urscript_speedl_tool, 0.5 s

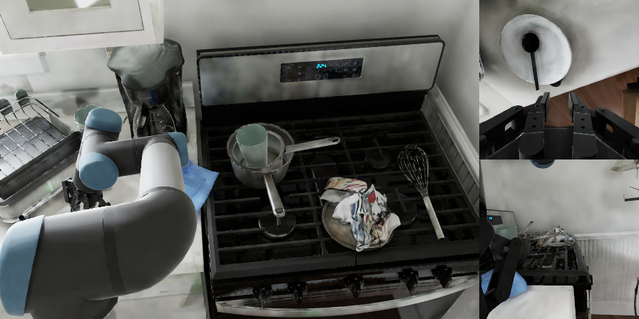R -399 970 653, -36 89 -28, 85 18 -50, 25. Camera 1103, 0 76 66, 100 0 0

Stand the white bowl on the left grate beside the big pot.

speedl(in_tool([0.043, 0.007, 0.029, 0.24, 0.24, -0.13]), a=5)
rq_move(178)
